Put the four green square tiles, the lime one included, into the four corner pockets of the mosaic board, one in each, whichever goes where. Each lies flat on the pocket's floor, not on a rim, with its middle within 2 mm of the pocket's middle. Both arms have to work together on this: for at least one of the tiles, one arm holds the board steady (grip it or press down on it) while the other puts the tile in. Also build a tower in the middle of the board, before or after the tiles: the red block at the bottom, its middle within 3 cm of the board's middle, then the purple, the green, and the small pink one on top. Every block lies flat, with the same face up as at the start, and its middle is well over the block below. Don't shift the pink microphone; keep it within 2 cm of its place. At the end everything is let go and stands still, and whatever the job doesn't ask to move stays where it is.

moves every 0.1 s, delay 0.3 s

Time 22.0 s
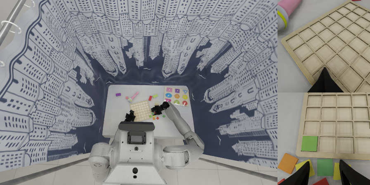C568 R539846323441577476469506595040e620788241 L487845327537558573589500455000e434801184

R499496503 L499503498
R500498502 L500503498
L500503497
L499503498
L499503498
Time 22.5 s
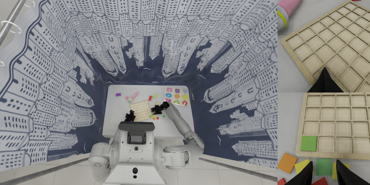C568 R539846324441577476469506595036e620788241 L487845327537558573589500455000e434801184

L499503498
L500503498
L499503498
L499503498
L500504497
R499501501 L500503498
R499502502 L499503498
R500502502 L499503498
R501503501 L500503498
R501502500 L500503498
L499503498
R499501501 L499503498
R499501502 L499503498
R498501503500500500506 L500503497
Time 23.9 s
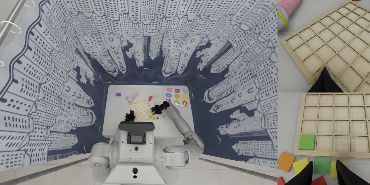C568 R540846325440577476469506595036e620788241 L487845327537558573589500455000e434801184

R498500503500500500506 L500503497
R499500502 L499503498
L499503498
R500497499 L500503498
R499493499 L500503498
R500492498e507494502 L499503498
